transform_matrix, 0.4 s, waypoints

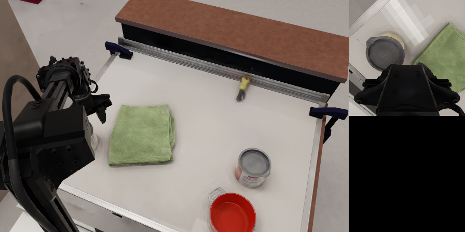R 266 175 89, 1 -1 -100, 78 -63 1, 31. Camera -4 -113 607, 54 20 -82, 35 -94 0
matrix: 0.628 0.778 0.010 0.266 0.778 -0.628 -0.011 0.175 -0.002 0.014 -1.000 0.089; gripper: 0.031

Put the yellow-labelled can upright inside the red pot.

matrix: 0.621 0.783 0.006 0.269 0.783 -0.621 -0.003 0.189 0.001 0.006 -1.000 0.087
